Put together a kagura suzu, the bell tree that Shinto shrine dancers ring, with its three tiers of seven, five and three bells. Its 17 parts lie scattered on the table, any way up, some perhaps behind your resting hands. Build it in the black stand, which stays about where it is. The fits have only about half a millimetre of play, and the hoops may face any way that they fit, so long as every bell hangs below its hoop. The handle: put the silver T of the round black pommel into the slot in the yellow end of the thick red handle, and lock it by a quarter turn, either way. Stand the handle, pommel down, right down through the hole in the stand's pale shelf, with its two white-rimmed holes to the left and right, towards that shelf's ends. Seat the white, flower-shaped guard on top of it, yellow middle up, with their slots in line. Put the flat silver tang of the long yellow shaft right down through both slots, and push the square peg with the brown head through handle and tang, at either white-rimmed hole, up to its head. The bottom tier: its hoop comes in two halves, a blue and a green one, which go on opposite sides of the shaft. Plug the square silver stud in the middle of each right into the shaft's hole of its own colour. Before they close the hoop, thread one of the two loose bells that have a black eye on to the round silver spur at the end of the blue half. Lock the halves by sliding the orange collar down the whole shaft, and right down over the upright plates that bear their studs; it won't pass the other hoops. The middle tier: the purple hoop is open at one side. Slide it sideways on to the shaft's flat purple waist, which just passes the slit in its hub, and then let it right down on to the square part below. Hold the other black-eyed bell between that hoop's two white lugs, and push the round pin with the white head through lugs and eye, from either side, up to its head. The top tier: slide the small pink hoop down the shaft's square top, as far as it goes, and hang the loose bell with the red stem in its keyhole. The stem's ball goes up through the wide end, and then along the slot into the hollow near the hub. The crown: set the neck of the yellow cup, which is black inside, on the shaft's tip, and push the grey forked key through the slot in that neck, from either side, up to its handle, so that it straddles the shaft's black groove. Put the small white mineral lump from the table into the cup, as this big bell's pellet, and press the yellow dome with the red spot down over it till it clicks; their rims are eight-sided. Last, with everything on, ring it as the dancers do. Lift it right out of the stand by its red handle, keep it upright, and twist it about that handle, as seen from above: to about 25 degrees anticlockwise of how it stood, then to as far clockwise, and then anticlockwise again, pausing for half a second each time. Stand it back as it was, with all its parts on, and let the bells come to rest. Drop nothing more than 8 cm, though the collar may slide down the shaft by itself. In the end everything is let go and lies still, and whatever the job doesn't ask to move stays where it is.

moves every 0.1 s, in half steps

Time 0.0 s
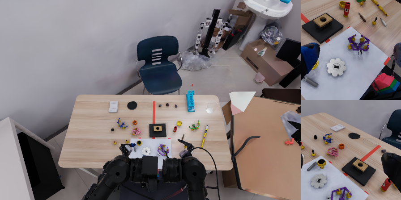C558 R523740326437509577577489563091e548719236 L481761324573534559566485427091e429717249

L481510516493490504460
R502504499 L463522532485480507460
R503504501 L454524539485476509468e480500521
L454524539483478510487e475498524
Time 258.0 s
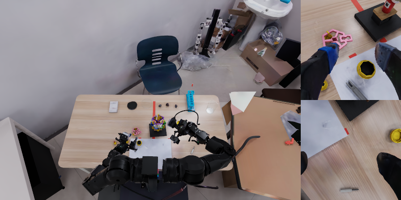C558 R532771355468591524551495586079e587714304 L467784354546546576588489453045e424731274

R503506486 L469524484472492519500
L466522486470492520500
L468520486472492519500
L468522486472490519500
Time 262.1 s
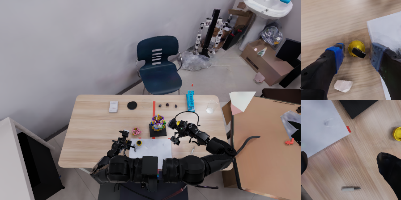C558 R533772354468592524551495586079e587713303 L452812353514587547596501470025e430737286

L502500499500500500470
L502500499500500500482
L502500499500500500482
L500500500500500500482
L498484497
L497466495
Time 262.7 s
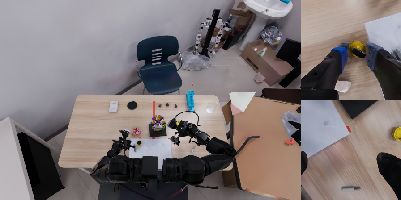C558 R533772354468592524551495586079e587713303 L453810353514587547595501470019e429737286

L498456497
L498456497
L500462504500506500490
L500470507502512499490
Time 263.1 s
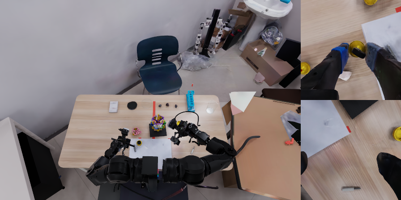C558 R533772354468592524551495586079e587713303 L453803353515587547594501467019e426734285

L496482509502516499490
L495488510502516499490
L496494509502512499490
L494500506501506502490
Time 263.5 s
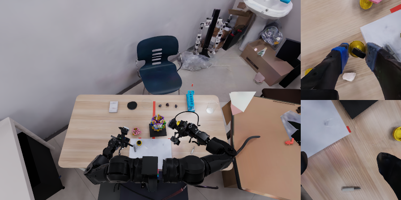C558 R533772354468592524551495586079e587713303 L453801354520586546591501458019e424732286

L495500503
L497500502500504500490
L496500505500508500490
L495500508502512499490
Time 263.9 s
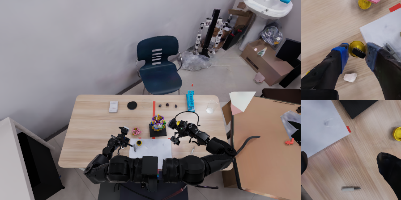C558 R533772354468592524551495586079e587713303 L453801355523586545589500454019e424732287

L495504508502514499490
L496508505501514502490
L498522504501508502490
L500532504502504499490
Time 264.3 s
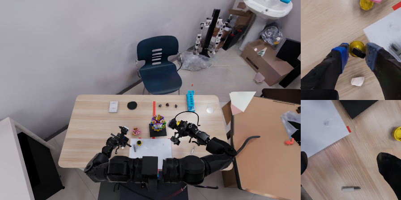C558 R533772354468592524551495586079e587713303 L452803356525586545585502448019e424732288

L502530499
L500524500
L500520500
L500520500
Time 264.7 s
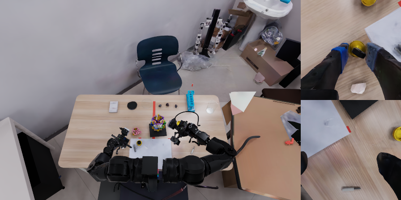C558 R533772354468592524551495586079e587713303 L452808356526586545585502448020e426734290

L500518500
L501514502
L500514500
L502514499
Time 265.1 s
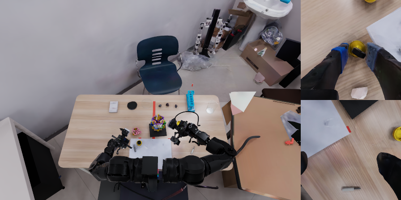C558 R533772354468592524551495586079e587713303 L452811356526586545585502448020e428735291

L500510500
L503504501499502498515
L500502500498502501515
L501502497498502501513
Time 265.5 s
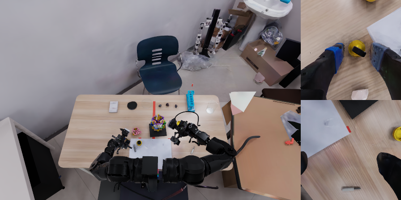C558 R533772354468592524551495586079e587713303 L452812356526586544585501447032e428736291

hold
hold
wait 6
L491480489
L483458475
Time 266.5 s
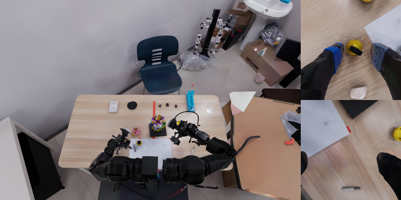C558 R533772354468592524551495586079e587713303 L451810355527586544584501446033e427735290

L483458471511492496511
L491468473522486489511
L499480471526484485506
L499484475528484485500
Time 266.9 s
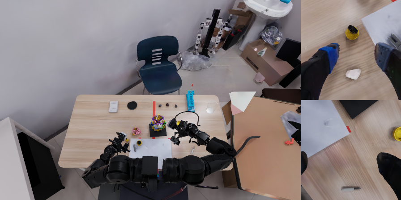C558 R533772354468592524551495586079e587713303 L450804350528576559589502454044e423730281

L492490484521486492500
L493498485511490496500
L497496495510494497500
L499498494507496496500
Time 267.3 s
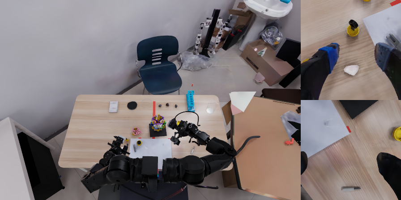C558 R533772354468592524551495586079e587713303 L449803349528569567591503459044e423730276

L495496491511492496500
L494494490516490492500
L494498483520486490500
L491498482524484490500
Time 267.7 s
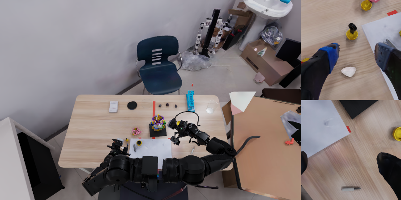C558 R533772354468592524551495586079e587713303 L450801348528557577594502465044e424731273

L492502484516488492500
L493506488506492499500
L495500499
L495500499502498499500
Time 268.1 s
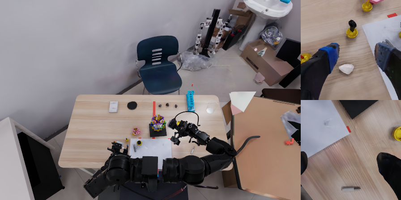C558 R533772354468592524551495586079e587713303 L449801346526552581595501469044e426732271

L497502502503498498500
L498504504
L503508505
L503508510
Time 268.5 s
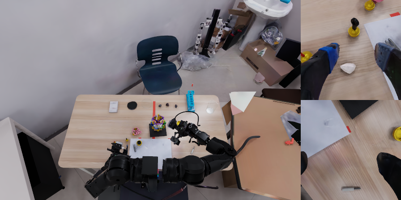C558 R533772354468592524551495586079e587713303 L449802347525552582596501471044e427733271

L502510511
L502514508
L502512508
L504510507
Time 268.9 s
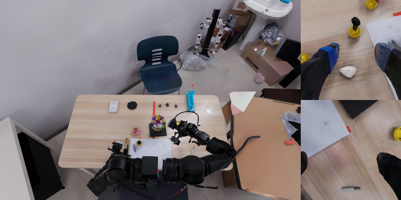C558 R533772354468592524551495586079e587713303 L449805348524552582596501471044e429735273

L503504505
hold
hold
hold
L501500502
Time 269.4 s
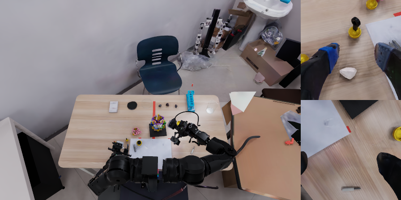C558 R533772354468592524551495586079e587713303 L449805349524551582596501471044e429735274

hold
L501502502
L501502502
L502508508502502499500
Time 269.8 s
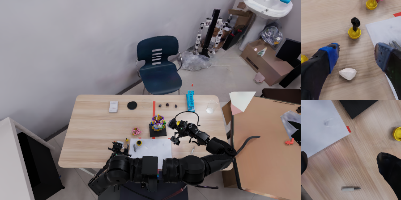C558 R533772354468592524551495586079e587713303 L450806349525551582596501470044e430736274

L504514514
L504518519
L505518520
L507516519500502500500
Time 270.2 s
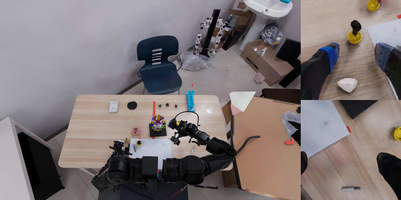C558 R533772354468592524551495586079e587713303 L451809353526551582595501469044e432739278

L502510511
L501508509
L502508511
L505506513
